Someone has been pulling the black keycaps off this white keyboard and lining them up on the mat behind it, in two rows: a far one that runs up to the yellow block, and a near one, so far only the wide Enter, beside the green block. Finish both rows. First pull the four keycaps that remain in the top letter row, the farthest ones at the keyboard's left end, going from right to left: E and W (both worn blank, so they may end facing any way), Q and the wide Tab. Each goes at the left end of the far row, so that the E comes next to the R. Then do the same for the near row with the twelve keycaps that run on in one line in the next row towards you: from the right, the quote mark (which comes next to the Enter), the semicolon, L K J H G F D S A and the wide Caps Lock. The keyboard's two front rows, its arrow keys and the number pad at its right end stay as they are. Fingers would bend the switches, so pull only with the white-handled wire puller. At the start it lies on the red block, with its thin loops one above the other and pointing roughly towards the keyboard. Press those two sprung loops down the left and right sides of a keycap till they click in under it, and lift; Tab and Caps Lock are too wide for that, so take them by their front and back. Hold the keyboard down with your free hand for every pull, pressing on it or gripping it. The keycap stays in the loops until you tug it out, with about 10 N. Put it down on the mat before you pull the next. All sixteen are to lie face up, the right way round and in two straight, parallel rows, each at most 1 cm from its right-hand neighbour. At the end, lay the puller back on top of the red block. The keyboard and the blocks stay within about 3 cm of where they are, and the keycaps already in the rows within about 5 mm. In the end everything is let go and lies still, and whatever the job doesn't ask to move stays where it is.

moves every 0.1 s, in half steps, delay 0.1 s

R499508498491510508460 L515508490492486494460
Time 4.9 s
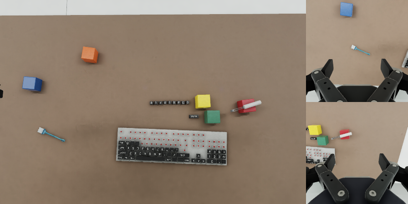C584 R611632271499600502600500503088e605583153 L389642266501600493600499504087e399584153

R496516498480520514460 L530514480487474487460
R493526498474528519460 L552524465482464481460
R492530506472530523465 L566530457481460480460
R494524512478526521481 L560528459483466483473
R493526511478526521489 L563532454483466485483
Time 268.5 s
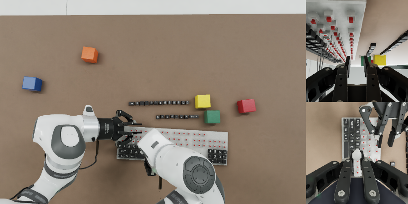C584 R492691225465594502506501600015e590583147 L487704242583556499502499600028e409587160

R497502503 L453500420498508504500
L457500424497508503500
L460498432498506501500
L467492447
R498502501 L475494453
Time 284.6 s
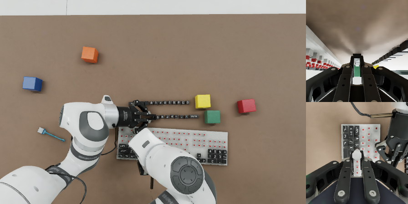C584 R487690226466594502507500600015e587583149 L502715255582557500499500600013e414596177

hold
hold
hold
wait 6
L497500500500500500515
L497496500500500500515
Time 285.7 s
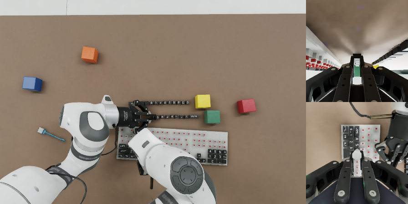C584 R487690226466594502507500600015e587583149 L502715255582557500500500600013e414596177

L497494500500500500515
L499490498500500500507
R502502499 L500476500
R501506502 L500462500
R501510502 L478442492
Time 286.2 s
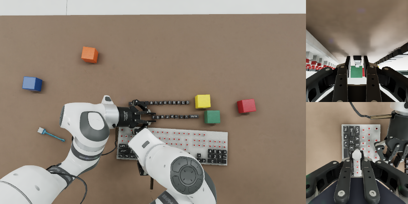C584 R487690226466594502506500600015e588583149 L502716255582558501500500600027e414596177

R501514502 L458424480500504500500
R500514500 L455428477
R500514500 L433432456
R500514500 L415442437494504502500
R500514500 L402448420493506504500
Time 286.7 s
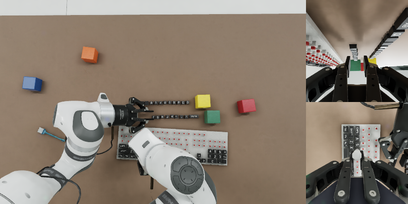C584 R487690226466594502506500600015e588583149 L497709255583556502500497600028e412593172

R500514500 L418454428494506502500
R498512501 L417460420494506502500
R498510504 L416466413497506503500
R497506505 L410470406497508503500
R495504507 L423472418497506503500
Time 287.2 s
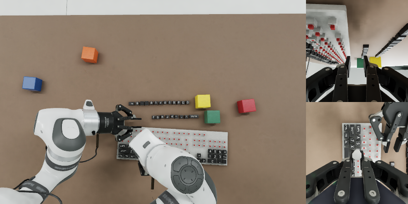C584 R488691225466594502506501600015e588583149 L485706247582557499502499600028e408588164

R495504504 L432476413498506501500
R497502503 L445482413500508503500
L451486411500508503500
L454486419498506501500
L457484429
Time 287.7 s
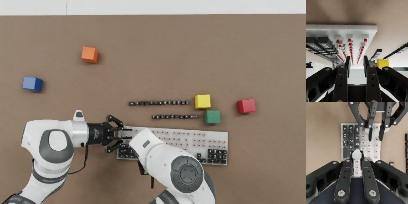C584 R487692226466594502507500600015e587584149 L478707238582557498503499600028e407586157

L465480444
R497500500 L476480452500504500500
R497502500 L485482456
R498504501 L491484458
R498506501 L496486457499504498500
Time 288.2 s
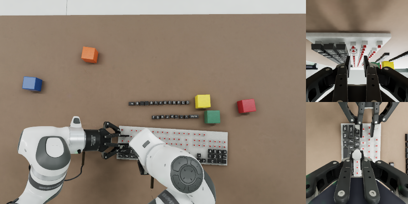C584 R487692226466594502506500600015e587584149 L475709232581558496505499600028e406585154

R498508501 L499486457
R500508500 L503486459
R500506500 L501484463499504498500
R500504500 L499482467
L497482471
